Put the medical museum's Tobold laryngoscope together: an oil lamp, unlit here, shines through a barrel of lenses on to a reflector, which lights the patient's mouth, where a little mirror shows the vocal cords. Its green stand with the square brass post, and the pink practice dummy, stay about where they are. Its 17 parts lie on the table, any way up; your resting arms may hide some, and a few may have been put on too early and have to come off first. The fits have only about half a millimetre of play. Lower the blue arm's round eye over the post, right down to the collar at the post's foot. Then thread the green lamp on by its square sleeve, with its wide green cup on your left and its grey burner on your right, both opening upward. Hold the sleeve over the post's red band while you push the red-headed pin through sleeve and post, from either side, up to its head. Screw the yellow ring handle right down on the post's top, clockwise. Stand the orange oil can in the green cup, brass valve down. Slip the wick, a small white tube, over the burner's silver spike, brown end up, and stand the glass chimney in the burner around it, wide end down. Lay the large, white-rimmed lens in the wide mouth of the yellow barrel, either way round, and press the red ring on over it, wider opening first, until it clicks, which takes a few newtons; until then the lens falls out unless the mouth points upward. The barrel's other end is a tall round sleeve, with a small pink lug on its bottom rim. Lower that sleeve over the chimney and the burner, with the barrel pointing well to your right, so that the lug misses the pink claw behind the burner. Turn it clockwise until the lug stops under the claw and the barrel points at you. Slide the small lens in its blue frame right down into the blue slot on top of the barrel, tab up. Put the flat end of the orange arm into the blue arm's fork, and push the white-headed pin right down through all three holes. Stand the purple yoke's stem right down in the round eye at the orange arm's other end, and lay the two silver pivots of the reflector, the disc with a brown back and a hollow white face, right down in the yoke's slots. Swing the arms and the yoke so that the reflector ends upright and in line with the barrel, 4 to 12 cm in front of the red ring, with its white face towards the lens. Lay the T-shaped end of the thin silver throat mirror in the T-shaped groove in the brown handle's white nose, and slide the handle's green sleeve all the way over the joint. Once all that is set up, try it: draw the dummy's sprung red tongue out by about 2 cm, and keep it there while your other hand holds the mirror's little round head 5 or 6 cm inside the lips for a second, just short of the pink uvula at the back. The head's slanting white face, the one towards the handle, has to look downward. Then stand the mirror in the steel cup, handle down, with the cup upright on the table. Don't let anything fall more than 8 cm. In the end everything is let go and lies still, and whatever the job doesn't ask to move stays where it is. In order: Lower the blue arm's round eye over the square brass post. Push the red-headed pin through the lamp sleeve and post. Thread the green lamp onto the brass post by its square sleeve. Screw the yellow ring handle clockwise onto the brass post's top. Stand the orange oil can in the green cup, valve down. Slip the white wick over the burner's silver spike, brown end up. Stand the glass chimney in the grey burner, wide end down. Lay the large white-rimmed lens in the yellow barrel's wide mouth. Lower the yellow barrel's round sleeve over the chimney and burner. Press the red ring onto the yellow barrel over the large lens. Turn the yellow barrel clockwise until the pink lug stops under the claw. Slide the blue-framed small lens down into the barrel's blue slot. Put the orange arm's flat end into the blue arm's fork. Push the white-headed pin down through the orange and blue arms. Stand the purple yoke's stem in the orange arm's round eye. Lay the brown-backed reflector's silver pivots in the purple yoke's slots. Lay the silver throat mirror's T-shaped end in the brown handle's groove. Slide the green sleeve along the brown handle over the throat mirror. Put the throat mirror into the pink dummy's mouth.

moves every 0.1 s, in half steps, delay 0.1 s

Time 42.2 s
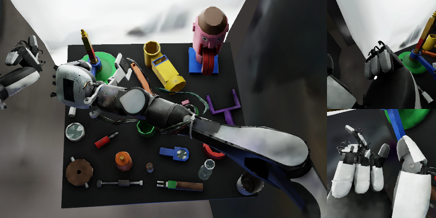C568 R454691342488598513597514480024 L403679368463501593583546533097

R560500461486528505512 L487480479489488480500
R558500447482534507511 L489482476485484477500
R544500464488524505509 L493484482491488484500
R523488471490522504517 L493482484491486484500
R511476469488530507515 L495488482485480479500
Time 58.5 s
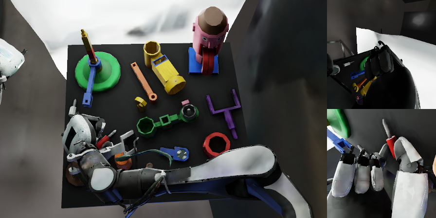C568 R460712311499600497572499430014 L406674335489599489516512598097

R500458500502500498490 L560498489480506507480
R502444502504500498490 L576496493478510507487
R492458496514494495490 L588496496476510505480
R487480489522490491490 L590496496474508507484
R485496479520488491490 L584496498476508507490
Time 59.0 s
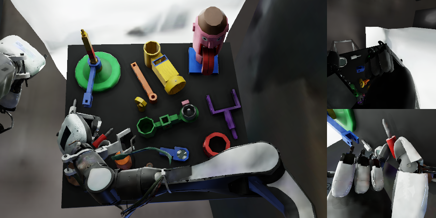C568 R459706310502600500574499432014 L418674331484595473518530594070

R483492471518488491490 L582492496478508507487
R485478475522488493490 L584488490478508507489
R487470481524490495490 L586486488476508507493
R489476488516494497490 L562490493484506505500
R496466492516494497490 L564488495484506507490
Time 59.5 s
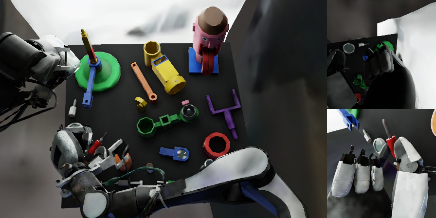C568 R457704305507599514579503439014 L434673329478588457519547586055

R502450498522492497490 L570486493480506511490
R504440500526492497490 L578484492479504513493
R506448504526492497490 L594490496479506513489
R504456506524492497490 L596496498479506515490
R504460504524490497490 L596500500479504517494
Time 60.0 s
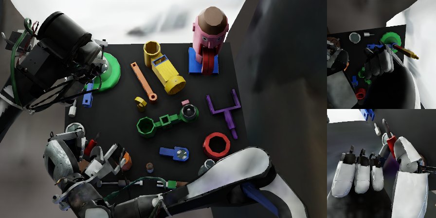C568 R456695303508595531585510448014 L450670327469576443515563576040

R506476504514494497490 L566502499486504511500
R502480506518492497490 L549518486492504508500
R496480508526488495490 L533530472492502508495
R498484506520490495490 L519528475492502508495
R497486512522492495490 L507512488496502504500
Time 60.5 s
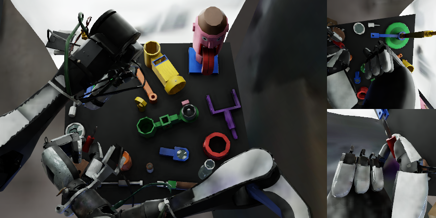C568 R455691304508589545589514457014 L462673325463568436510571570036

R497478524532492493490 L504502498
R501476526530496495490
R507480524520502497490
R509478522514504499490
R507476518512504499490
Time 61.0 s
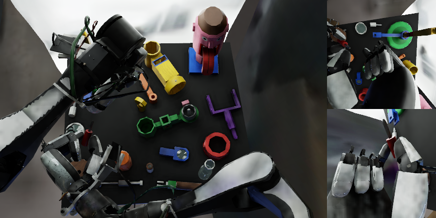C568 R455689307509579560592516465014 L462674323461565435509573568033

R507478516512504499490
R507478518512504501490
R507478518514504499490
R507480516512504499490
R506484510508502500490
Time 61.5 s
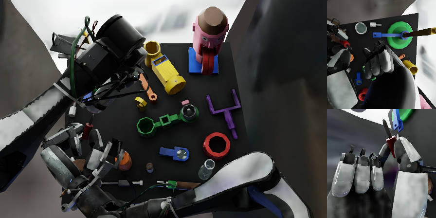C568 R456686310510575566592518466014 L462674323461565435509573568033

R504486504
R504488504
R504488504
R502488504
R502488504
R502490502
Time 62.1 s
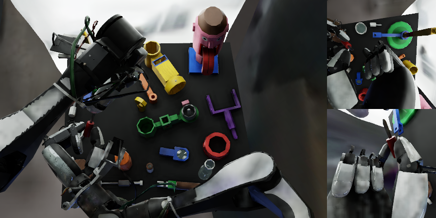C568 R456686311511573567592518465014 L462674323461565435509573568033

R502494502
R500496502
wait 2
L496510490504502500492
L491520480508502500492
L487522479508504500495
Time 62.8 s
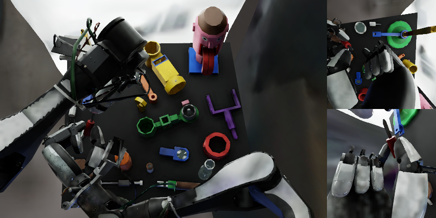C568 R456685312511573568592519465014 L464675322461567437510571570029

L479520483504502502495
L479516487
L483514489
L490508492
L490508492
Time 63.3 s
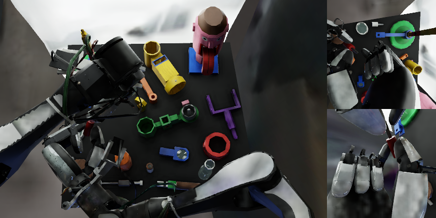C568 R456685312511573568592519465014 L461679318460569440511569571024

L490510492
L488514491
L490510492
L492506496500500500478
L494502498502500500478
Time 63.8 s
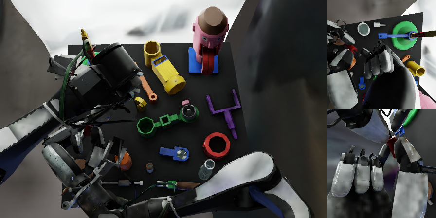C568 R456685312511573568592519465014 L460680317460569440511569571019

L496502498500498500489
L496502500
L496502500
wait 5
R498500498514504495490
R496500496526506491490
R496498494534506488490
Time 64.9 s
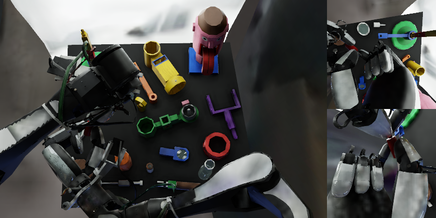C568 R457685312512571569592518465014 L460681317460569440512569572004

R496500494534506488490
R496500494536506488490
R496500494536508488490
R494500494534508488490
R494502494534506488491
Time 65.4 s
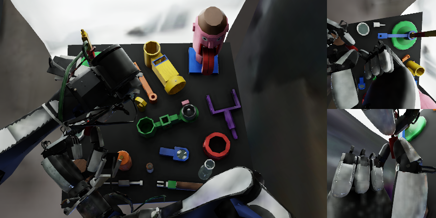C568 R457685312523546586592519465013 L460681317460570440512568572004

R494502494534506488491
R496502494533506486491
R496502494520504491491
R496502494506502498491
R498502496
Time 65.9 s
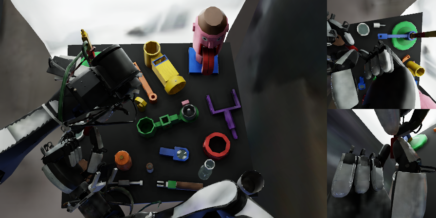C568 R456685312531520593592519465012 L460681317460569440511569572004

hold
hold
hold
R500502500500500500519
R500502500500500500519
R500502500500500500511
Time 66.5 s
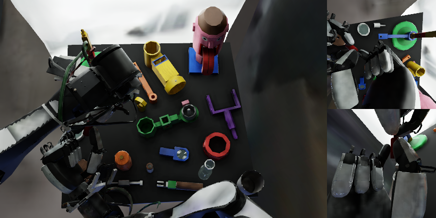C568 R456685311531520593592519465014 L460681317460569440511569572004

R500502500500500500509
R500502500500500500506
R500502500500500500505
R500500500500500500505
R500500500500500500505
R500504502500502504505
R502508504502504508500
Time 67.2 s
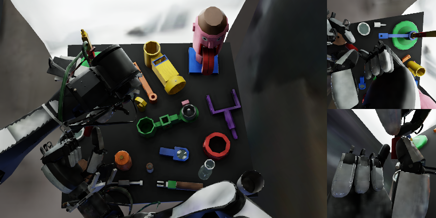C568 R456685312532519593591520465020 L460681316460569440511569572004

R500508502
R498504498
R498502496
hold
hold
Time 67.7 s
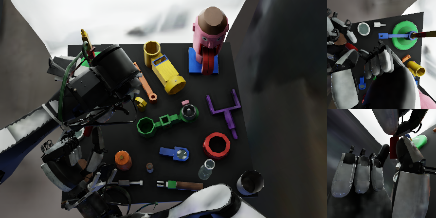C568 R456685312533519593590523463020 L460681316460569440511569572004

hold
R500504498
R500508496
R500506496500500500477
R500504496500500500477
R500500498500500500489
R500500500500500500489
R500502500500500500489
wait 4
L500500500500500500523
L500500500500500500523
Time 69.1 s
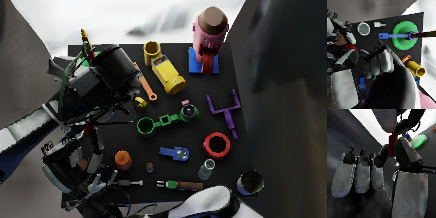C568 R456686312533519593590523463014 L460681316460569440511569572004

L500500500500500500515
L500500500500500500510
L500500500500500500507
L500500500500500500506
L500500500500500500505
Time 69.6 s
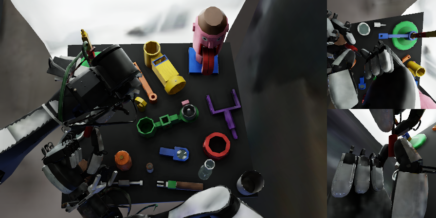C568 R456687311533519593590522463014 L460681316460569440511569572016

hold
L509486512500502500509
L517470523500502500509
L523462531500500500512
L529462531500500498510
L523476519500500498508
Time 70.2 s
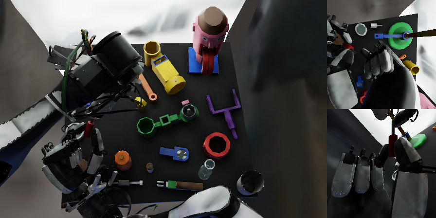C568 R456687311533519593590522463014 L461677320460569440511569572022

L514490505500500500506
L506498500500500500505
L502500498500500500505
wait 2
R507512484488490497490 L500506502510494490506
R517526467476480491490 L498512504519488479506
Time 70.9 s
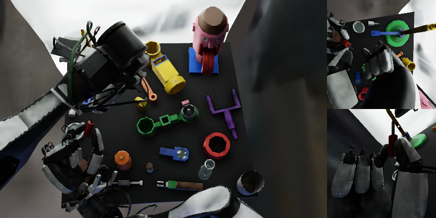C568 R456687311532520593591522464014 L464674323462570440511568573027

R528526457469476489490 L494514502523484477508
R538524460469478489490 L488512501521482477507
R546510462472478491490 L490510496521482477509
R548498462472476491490 L494510494521482477508
R550486464471476489490 L494508492521482479509
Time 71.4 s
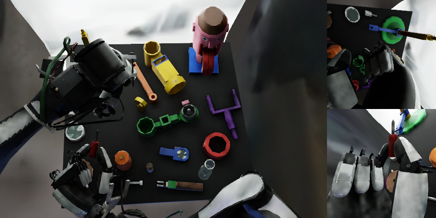C568 R460690299514542590598510480014 L466677323486586450512551585032

R555474467473478489490 L494508492519482479508
R561462473473480489490 L494508490521482481510
R565450479475480487490 L491508488521480483509
R552462494486488491490 L489504488514488491507
R554462502490492490490 L489504486512490493509
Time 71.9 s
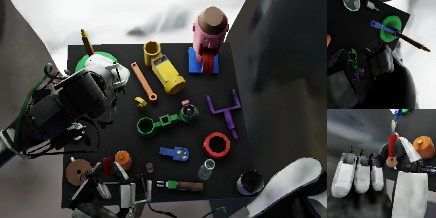C568 R469684289501560580600500499014 L467678321508593465505535593038

R560460495485490489490 L493502486516488491508
R560452491485488489490 L493504482518490491507
R566450497486492491490 L489506476518488493510
R574452499486494491490 L487506473520486495509
R572456503488498491490 L487506473518488497508
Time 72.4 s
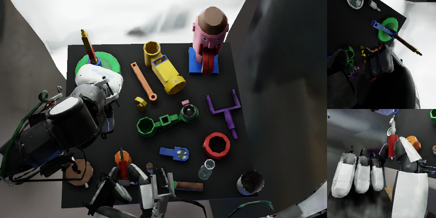C568 R479675285497571571599493511014 L467679318519596479497522597043

R576456507488500493490 L491510476518488497510
R578456508486502497490 L495514480520486495509
R569464511490504498490 L495514484516490497508
R569462521490504506490 L506522492516488491509
R569456527489502515490 L520528501517484483508
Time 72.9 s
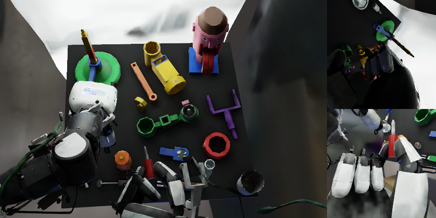C568 R494664283496579561598491518014 L467681314529596499484506599051

R560444541495500522490 L524536507515486481510
R550438554501498530490 L533540511515488477509
R534460541503502522490 L522528505507496488507
R518468537493502528490 L524530503505498488508
R502462542494496534490 L537534512511494473507
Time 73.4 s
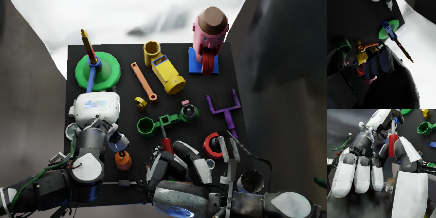C568 R503652291479577561597508523014 L474688315545588514473498596057

R488452549498492538490 L541548510509496478507
R480452551500494538490 L544558504503500486506
R481472529499496524490 L534538500502502492505
R477478523495496522490 L518518497500502498505
R477474527497496524490 L508504498500500500505
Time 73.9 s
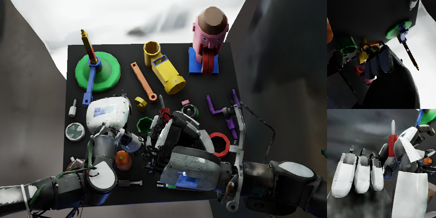C568 R501642301458568560591533525014 L481697317558579520469498595060

R475470529499496524490
R483486517499498514490
R485488513499498512490
R487486515499500514490
R489486517499500512490
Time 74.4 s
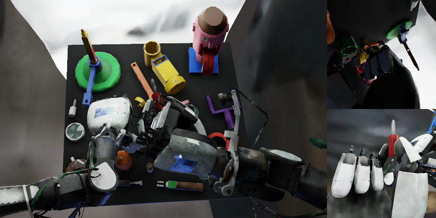C568 R498637306449562560585545526014 L481697317557579521469498595061

R489492513498500510490
R490492510500500510490
R490492508498498510490
R492494508498498508490
R492492508498500506490
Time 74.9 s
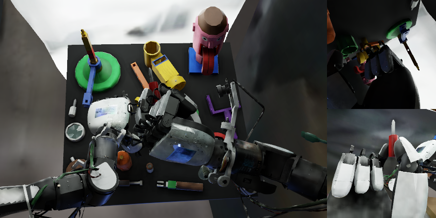C568 R496634310444557560581553526014 L481697317557579521469498595061

R492494506498500506490
R494498502
hold
hold
hold
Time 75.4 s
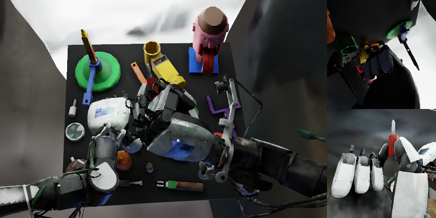C568 R495633312442555560579556525014 L481697317557579521469498595061

hold
L510514504500500500492
L520524505498500498492
L526528503498502498495
L518520499
L514518499
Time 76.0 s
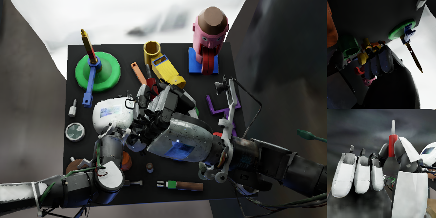C568 R495633311442555560579556525014 L484700318558579521468498595059

L512516501
L512518501
L510514502
L508512502
L508512502
